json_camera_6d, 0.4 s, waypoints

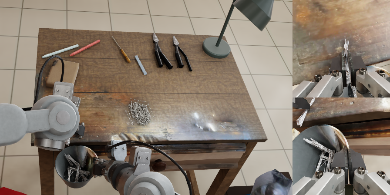R -136 170 1047, -48 -7 87, 87 12 48, 5. L -207 97 1050, -10 21 97, 99 15 7, 4. Camera 874, 16 -67 -73
{"right": {"position": [-0.136, 0.170, 1.047], "rotation": [0.135, -0.991, -0.001, 0.867, 0.117, 0.484], "gripper": 0.005}, "left": {"position": [-0.207, 0.097, 1.050], "rotation": [0.136, -0.965, 0.224, 0.985, 0.155, 0.070], "gripper": 0.004}}

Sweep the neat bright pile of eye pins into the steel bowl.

{"right": {"position": [-0.136, 0.170, 1.047], "rotation": [0.141, -0.990, -0.009, 0.862, 0.118, 0.494], "gripper": 0.000}, "left": {"position": [-0.191, 0.133, 1.020], "rotation": [0.098, -0.963, 0.250, 0.987, 0.126, 0.096], "gripper": 0.000}}
